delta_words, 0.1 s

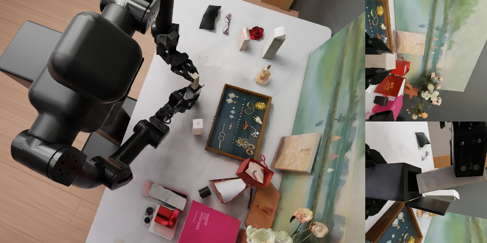R 51 1090 442, 70 28 66, 68 5 -73, 45. L 49 953 459, 67 -1 -74, -73 -16 -66, 20. Camera 1198, 0 96 26, 100 0 0

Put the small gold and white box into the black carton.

R right 0 close 45 L left 1 down 8 away 3 tipaway 0 close 7
